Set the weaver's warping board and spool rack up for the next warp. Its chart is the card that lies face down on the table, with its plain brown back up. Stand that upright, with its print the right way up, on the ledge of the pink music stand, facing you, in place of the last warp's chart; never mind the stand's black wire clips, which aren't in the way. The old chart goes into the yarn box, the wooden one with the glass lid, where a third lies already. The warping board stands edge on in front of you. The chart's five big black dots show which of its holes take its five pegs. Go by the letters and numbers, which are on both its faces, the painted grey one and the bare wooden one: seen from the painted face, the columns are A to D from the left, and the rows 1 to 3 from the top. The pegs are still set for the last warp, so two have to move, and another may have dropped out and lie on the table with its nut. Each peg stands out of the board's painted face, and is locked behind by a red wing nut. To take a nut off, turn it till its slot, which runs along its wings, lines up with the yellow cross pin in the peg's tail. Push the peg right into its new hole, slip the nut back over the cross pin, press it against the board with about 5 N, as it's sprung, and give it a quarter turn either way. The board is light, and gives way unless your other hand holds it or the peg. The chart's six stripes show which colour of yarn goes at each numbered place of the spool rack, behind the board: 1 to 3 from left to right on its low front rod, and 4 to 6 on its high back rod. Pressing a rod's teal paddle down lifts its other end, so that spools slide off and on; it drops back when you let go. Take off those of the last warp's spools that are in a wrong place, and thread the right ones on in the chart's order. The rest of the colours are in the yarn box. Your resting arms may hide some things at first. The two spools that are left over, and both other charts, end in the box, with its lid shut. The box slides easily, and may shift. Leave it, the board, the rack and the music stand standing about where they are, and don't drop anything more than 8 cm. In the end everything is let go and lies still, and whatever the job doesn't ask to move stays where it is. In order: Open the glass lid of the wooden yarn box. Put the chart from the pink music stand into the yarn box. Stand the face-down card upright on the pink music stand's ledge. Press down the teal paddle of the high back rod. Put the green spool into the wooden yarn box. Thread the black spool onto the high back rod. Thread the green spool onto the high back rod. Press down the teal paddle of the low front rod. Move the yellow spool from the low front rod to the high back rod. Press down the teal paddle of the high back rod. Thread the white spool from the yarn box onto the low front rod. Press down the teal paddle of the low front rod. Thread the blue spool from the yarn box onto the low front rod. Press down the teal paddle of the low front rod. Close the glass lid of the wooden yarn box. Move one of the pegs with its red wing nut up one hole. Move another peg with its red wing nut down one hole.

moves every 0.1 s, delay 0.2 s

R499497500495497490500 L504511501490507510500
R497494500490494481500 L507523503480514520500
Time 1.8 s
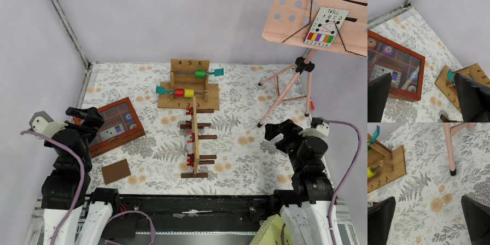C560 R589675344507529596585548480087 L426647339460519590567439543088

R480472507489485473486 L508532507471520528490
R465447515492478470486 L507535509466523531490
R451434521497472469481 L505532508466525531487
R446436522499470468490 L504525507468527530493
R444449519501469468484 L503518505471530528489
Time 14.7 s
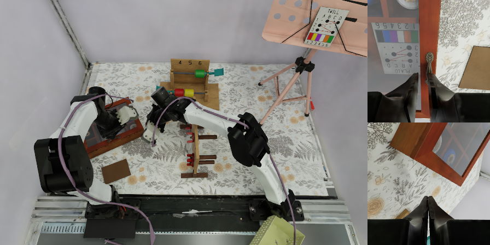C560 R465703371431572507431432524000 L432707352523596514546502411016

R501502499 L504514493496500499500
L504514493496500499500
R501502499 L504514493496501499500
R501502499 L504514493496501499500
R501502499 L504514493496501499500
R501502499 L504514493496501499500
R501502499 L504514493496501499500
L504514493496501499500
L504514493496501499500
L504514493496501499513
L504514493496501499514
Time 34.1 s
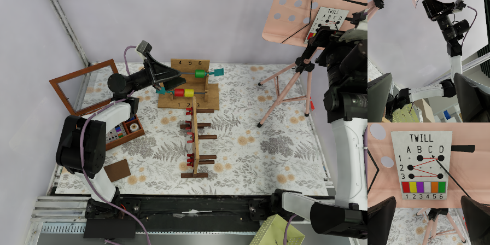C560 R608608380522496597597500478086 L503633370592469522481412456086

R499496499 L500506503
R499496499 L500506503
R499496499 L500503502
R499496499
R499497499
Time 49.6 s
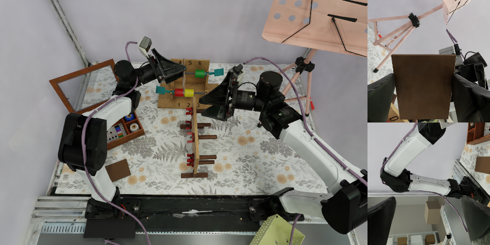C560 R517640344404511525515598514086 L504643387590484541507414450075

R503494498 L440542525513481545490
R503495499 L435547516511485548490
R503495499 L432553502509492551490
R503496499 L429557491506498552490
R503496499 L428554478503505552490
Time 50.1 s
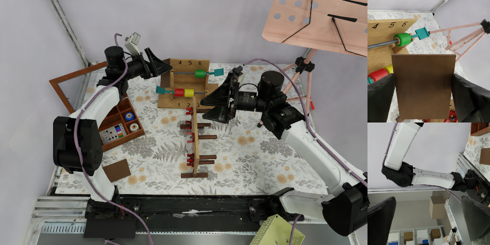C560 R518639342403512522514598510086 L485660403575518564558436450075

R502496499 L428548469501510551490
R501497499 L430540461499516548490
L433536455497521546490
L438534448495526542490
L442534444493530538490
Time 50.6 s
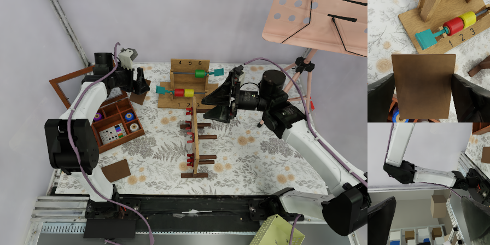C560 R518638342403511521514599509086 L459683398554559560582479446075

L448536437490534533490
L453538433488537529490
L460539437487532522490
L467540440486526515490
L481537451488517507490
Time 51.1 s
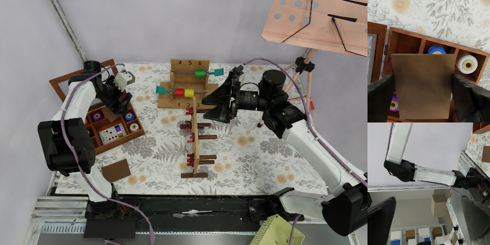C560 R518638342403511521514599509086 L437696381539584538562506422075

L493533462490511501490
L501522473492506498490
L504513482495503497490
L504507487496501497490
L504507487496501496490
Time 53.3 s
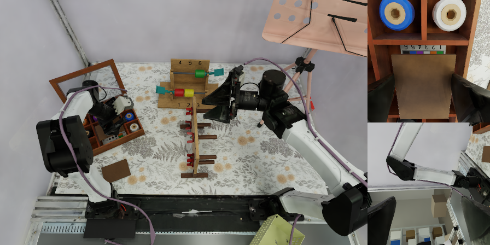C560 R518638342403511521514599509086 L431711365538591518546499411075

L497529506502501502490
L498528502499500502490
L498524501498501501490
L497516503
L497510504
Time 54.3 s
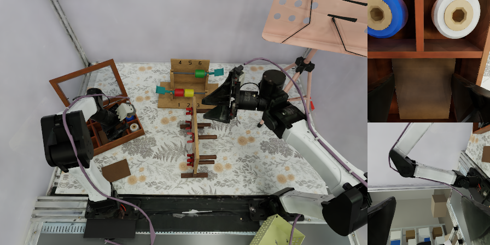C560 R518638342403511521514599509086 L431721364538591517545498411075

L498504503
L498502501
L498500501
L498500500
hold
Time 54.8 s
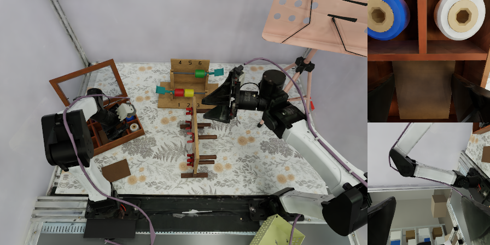C560 R518638342403511521514599509086 L431722365538591517545498411075

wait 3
L499500500500499501514
L499500500500499501510
L500500500500499501509
hold
L502500498
L502500499
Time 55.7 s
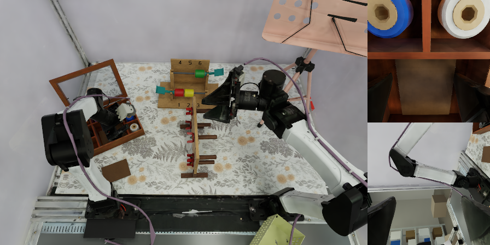C560 R518638342403511521514599509086 L430722366536592518545500411085

L504491489496500498500
L506482481492500497500
L502470479491498500500
L498457478489496502500
L501447470491496507500
L506443464493497511500
L511451449494499515500
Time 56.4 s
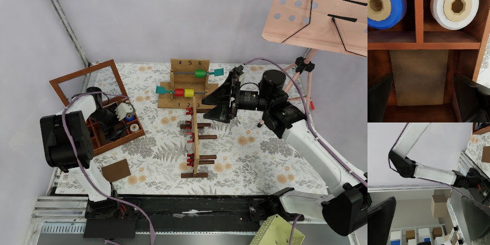C560 R518638342403511521514599509086 L429718362534593512546495412084

L517462434491501516500
L513483429492501518500
L508498431494501519500
L502515433495502518500
L500525435495503516500
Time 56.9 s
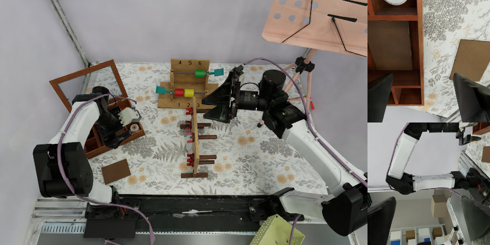C560 R518638342403511521514599509086 L434704345517598509544500410084

L497528444495504512500
L497525457495504509500
L497512480499502505500
L499504495501500503500
L499498503503499501500
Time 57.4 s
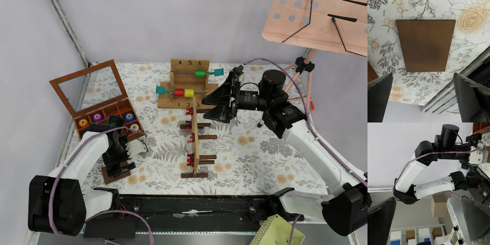C560 R518638342403511521514599509086 L435714319502600498538497407084

L500497504
L500497502
L500497502
L500497501
hold
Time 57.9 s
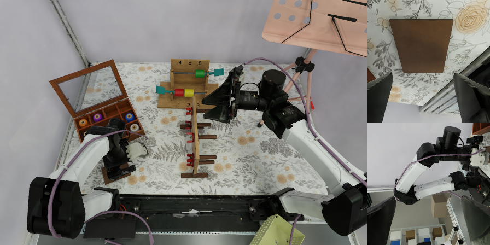C560 R518638342403511521514599509086 L435714319501600499538498408084

L502506508503500500500
L503514516506500500500
L502522513505500500500
L501528506501500500500
L500526502
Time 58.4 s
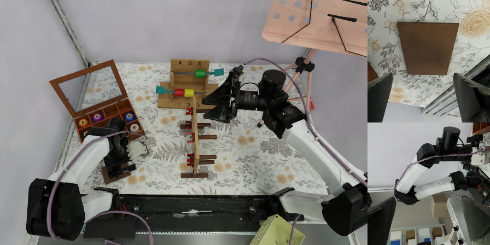C560 R518638342403511521514599509086 L435716321501600503538502408084

L501522502
L500517499498500500500
L499515495497500500500
L499511495496500500500
L499507495
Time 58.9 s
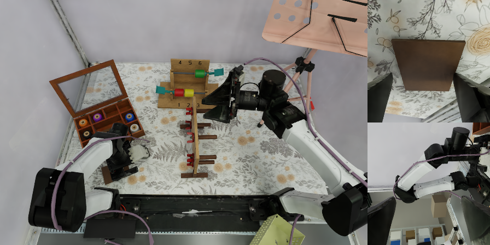C560 R518638342403511521514599509086 L435723321500600502538502408084

L500504498
L500503498
L500503498
L500503498
L500503498
L500503498
L500503498499500500477
L500503498499500500477
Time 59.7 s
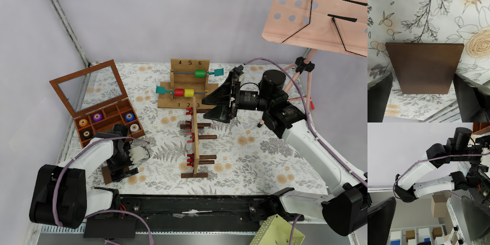C560 R518638342403511521514599509086 L435725320500600501538500408084

L500503499499501500482
L500503499499500500486
L500503499499500500486
L500503499499500500486
L500493490495500500490
L500482480490501500490
L509470497498502495490
L518459519508504490490
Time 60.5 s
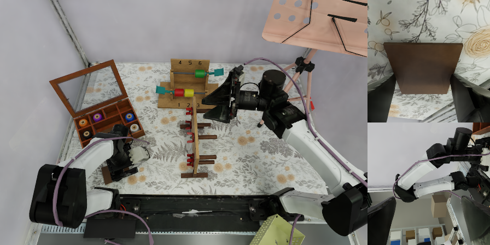C560 R518638342403511521514599509086 L435725319500600499538499408075

L537453545524510482490
L551452556533515477490
L563448556537522474490
L569442559540525472490
L572432562542527472490
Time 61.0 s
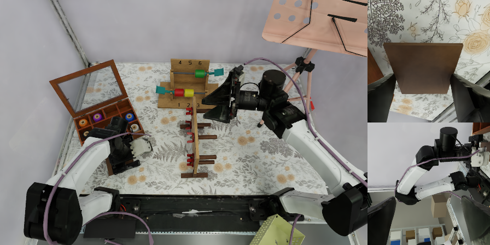C560 R518638342403511521514599509086 L443713327512598515532510406075

L574425562544529472490
L575420557544530473490
L575416553545531474490
L573410544546532475490
L572403537547532476490
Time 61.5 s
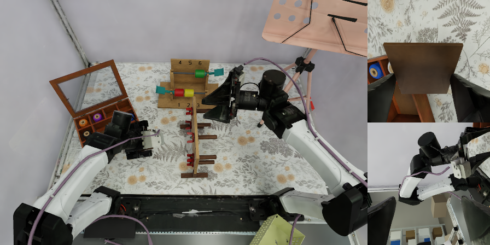C560 R518638342403511521514599509086 L465697344547577543513542410075

L569395526549532476490
L567389516550533476490
L562385505552533476490
L558383496554533477490
L552387487555533478490
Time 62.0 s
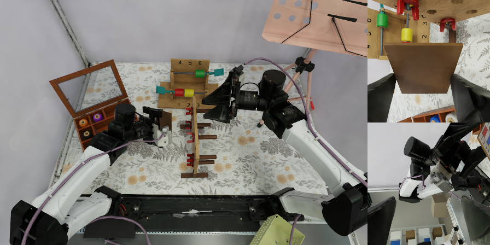C560 R518638342403511521514599509086 L488675353578542547501575433075

L547393480556533479490
L538410477553530481490
L531425474550528483490
L523446475542523487490
L517464477535519491490
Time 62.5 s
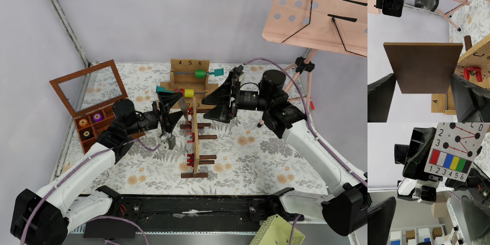C560 R518638342403511521514599509086 L505648351596502527504597477075

L511479482525513494490
L508489488517509496490
L504491491512506497490
L502492493509503498490
L501492494507502498490
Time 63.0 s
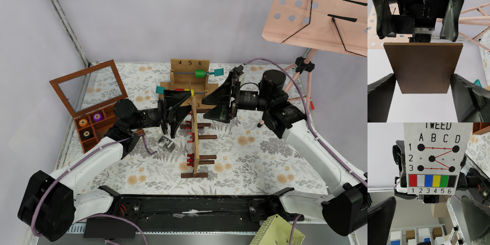C560 R518638342403511521514599509086 L511640347599489507510599502075

L500493495506501498490
L500493495506501498490
L500494495505501498490
L501495496505501499490
L501496497503501499490
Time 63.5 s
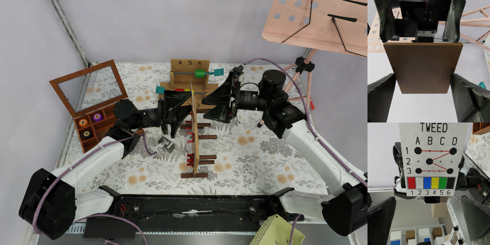C560 R518638342403511521514599509086 L511639346599488505512599506075

L500497499
hold
hold
hold
hold
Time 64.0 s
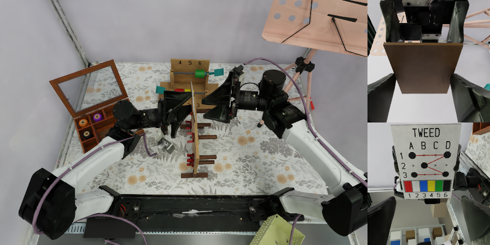C560 R518638342403511521514599509086 L512638345599487504513599509075

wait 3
R495499502500502501500
R490498505501504501500
R487500502501503501500
R485503498500501501500
R488505496499499500500
R492507497
R491505501
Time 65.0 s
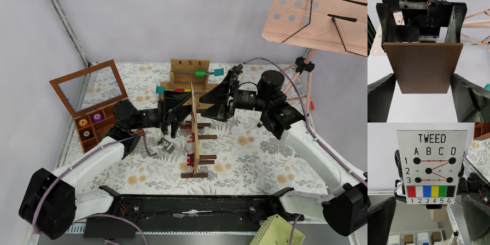C560 R516637342403510524513599511086 L512638345599487504513599509075

R488504503499501500500
R485506501498500500500
R484506498498499499500
R488505498
R492504498
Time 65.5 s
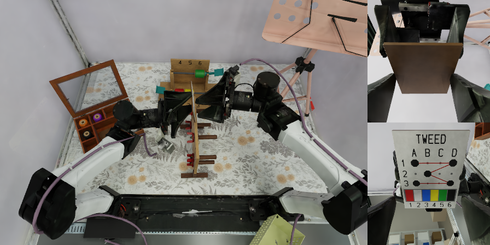C560 R514638342403510523513599510086 L512638345599487504513599509075

R495503500
R495503500
R495502500
R495502499
R496502499
R497501500
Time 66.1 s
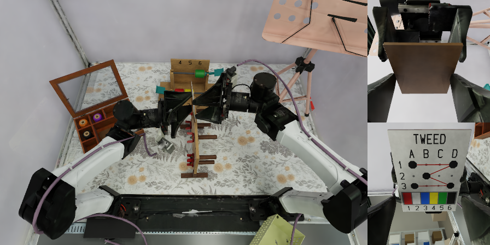C560 R512638342403511523513599510086 L512638345599487504513599509075

R499499500
hold
R500498500
R500498500
R500498500
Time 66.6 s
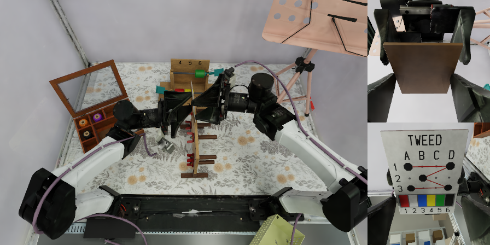C560 R511639342403511523514599509086 L512638345599487504513599509075

R500498500
R500498500
hold
R500498500
R500498500
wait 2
R500499500500500501473
R500500500500500500473
R500500500500500500480
R500500500501500500485
R500500500501500500485
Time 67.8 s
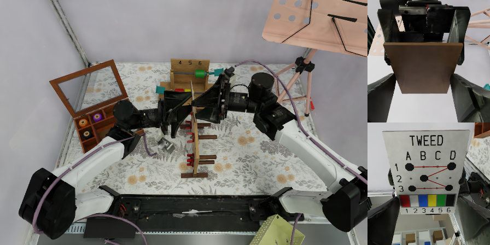C560 R511639342403511523514599509075 L512638345599487504513599509075

R500500500501500500485
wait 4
L500500500500500500514
L500500500500500500512
L500500500500500500511
hold
hold
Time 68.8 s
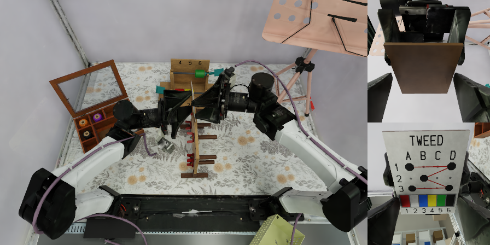C560 R511639342403511523513599509075 L512638345599487504513599509086

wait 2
L493501496501502500500
L485500491501504500500
R511508508502505496490 L479502493501503500500
R522516516503510491490 L474504497500499500500
R532502525512518488490 L480507497
R540485532519524485490 L488509496
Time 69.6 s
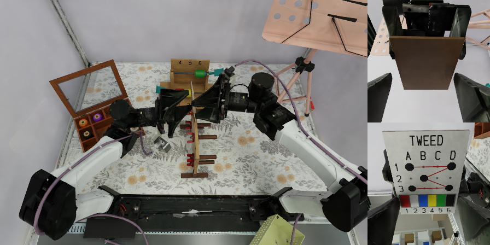C560 R511639342403511523514598511075 L509637346599487502513599509086

R545463532527528484490 L494508496
R549450531532529483490 L496508496
R556457533531531481490 L496509497
R562468537528532478490 L496509498
R568481542523534475490 L496509498
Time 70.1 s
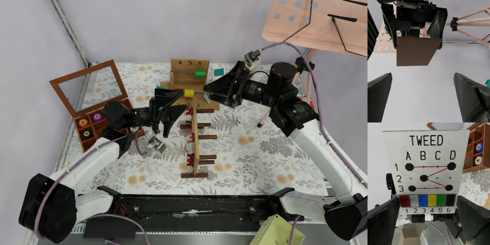C560 R524628353416513552533589532075 L506636345599486502513599510086

R572486544520534473490 L496507498
R578487540518535471490 L497503498
R582486537516535470490 L498499498
R586484532514536469490 L499498499
R588482528513536469490
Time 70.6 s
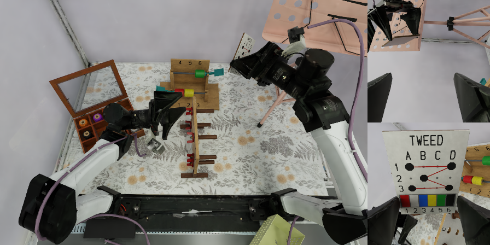C560 R547616368446509583568563538075 L505639345599487503513599508086

R591481524512537468490
R592480521511537468490
R591488518507537469490
R589494516504536471490
R579500513501531476490
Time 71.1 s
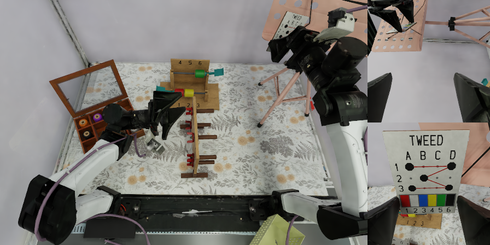C560 R578606377487503599595527511075 L504639345599487503513599509086

R570502511499527480490
R550503506499519487490
R535503503499513492490
R521501501500508496490
R514500500500505498490
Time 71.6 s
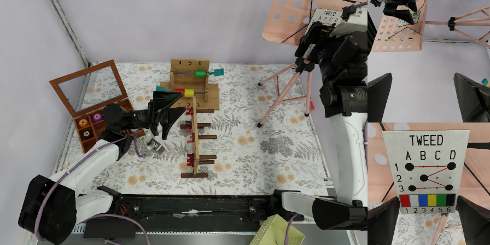C560 R602608382519503598598502480075 L504639345599487503513599509086

R510502501500504499490
R509502501500503500490
R509502501500503500490
R508502501
R507502501
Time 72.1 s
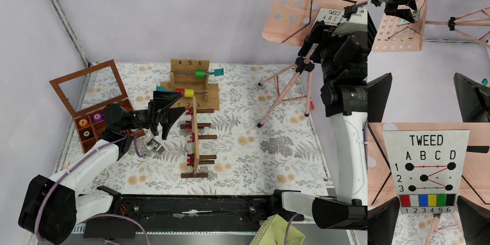C560 R604607382523502597597499477075 L504639345599487503513599509086

R504503501
R502503500
R501502500
R500503500
R500503500
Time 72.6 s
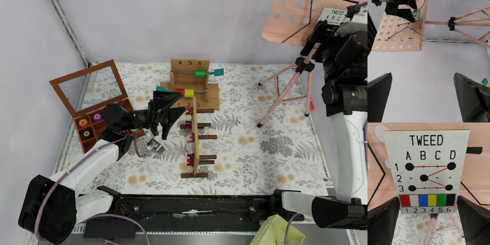C560 R606607382525501597597499475075 L504639345599487503513599509086

R499503500
R499502500
hold
hold
hold
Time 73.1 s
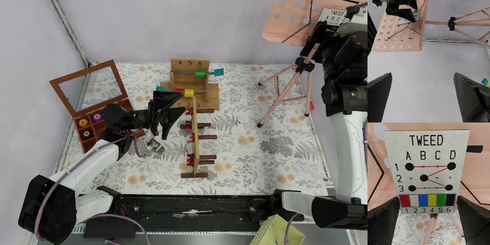C560 R607608382525502597597498475075 L504639345599487503513599509086

R500499507501499500490
R501497515503498500490
R503500522
R505503525502499500490
R503506518500499500490
R500507510500499500490
R499502503
hold
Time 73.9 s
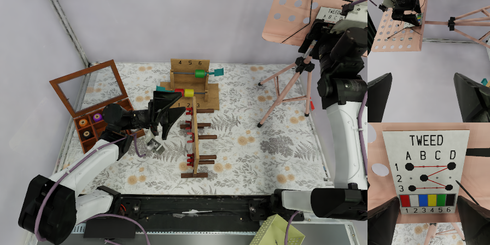C560 R609611389527503596596498473075 L504639345599487503513599509086

hold
R498500499
R498500499
R498500499
R498500499
R498500499
R498500498
R499500498
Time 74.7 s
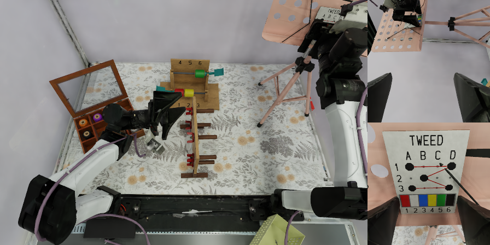C560 R609612390527502596596499473075 L504639345599487503513599509086

hold
hold
hold
hold
hold
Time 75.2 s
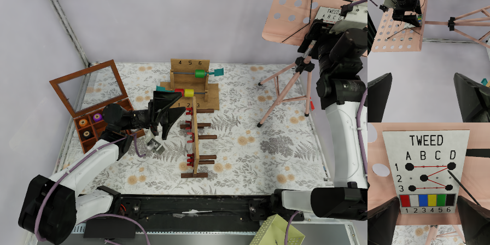C560 R609612390526502597597499474075 L504639345599487503513599509086

R500500499499500500514
R500500499499500500512
R500500499499500500511
hold
R500497500
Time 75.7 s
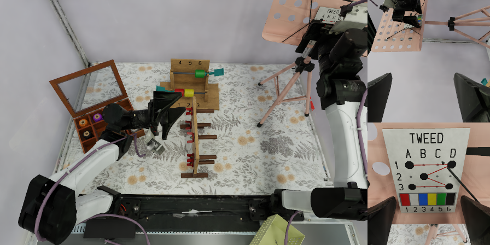C560 R609612390525503597597498475086 L504639345599487503513599509086

R500496500
R500495500
R500495500 L498505513484497499500
R500495500 L496511526468494498500
R501498489499503501500 L492513541456490496500
R502501479497505502500 L489510551451487494500
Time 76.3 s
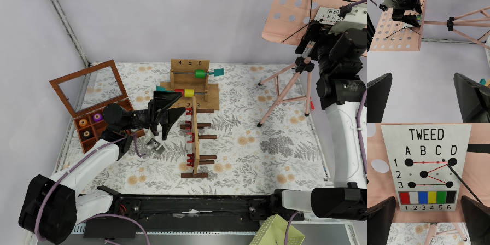C560 R608613389525504597597498475086 L504640346599487504513599503086

R499502468497508503500 L485509554450486491493
R495500462498511505500 L484510555450485489493
R469511470495507506488 L484512552450485487492
R444528482491502506488 L485512550451485485500
R426542491487496505481 L486511548453484483495
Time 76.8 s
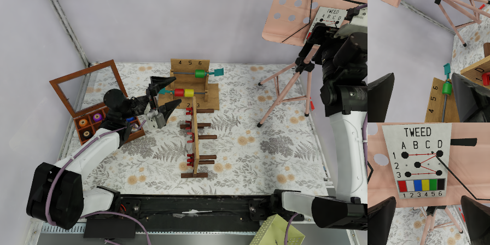C560 R607609380530503595595500470085 L500645364596490525522586453080

R421549493485495503489 L487511547453483482500
R425550494485494501483 L490512546454483480495
R427550497486493500489 L491511545455482479500
R429554507485491499479 L491513544457482477495
R427557514485488499485 L491513543458481476500
